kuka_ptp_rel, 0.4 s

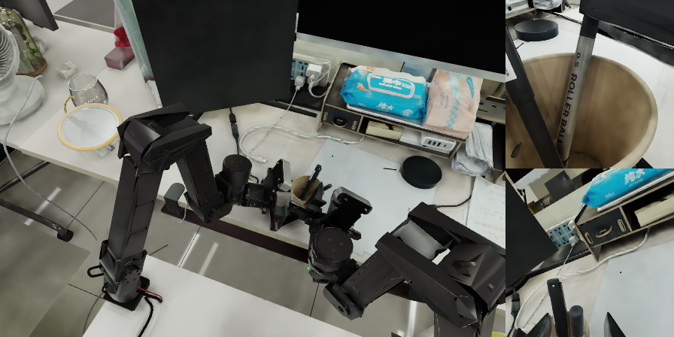R joints 59 114 31 82 49 28, 314 -26 115, 98 18 -4, 14 -87 -47, 34. L joints -27 117 32 69 41 12, 318 22 43, 35 -91 -21, -93 -37 1, 64. Camera -137 -28 726, 58 23 -78, 36 -93 0

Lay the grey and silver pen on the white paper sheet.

R: PTP_REL {A1 -0.55, A2 0.34, A3 0.71, A4 -0.33, A5 -0.54, A6 -0.02}
R: GRIP(33.5)
L: GRIP(61.9)
